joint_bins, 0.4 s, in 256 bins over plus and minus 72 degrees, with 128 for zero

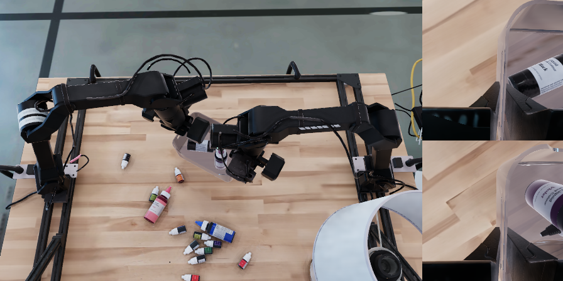R joints -2 112 99 -72 4 -62, 32 -76 141, 8 9 -99, 51 85 11, 3. L joints 19 106 89 -61 0 -42, 125 92 141, 7 -17 -98, -50 -86 12, 3. Camera -305 11 1023, 41 0 -91, -2 -100 -1

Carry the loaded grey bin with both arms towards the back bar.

110 131 132 128 126 110 0 144 140 144 123 131 144 0
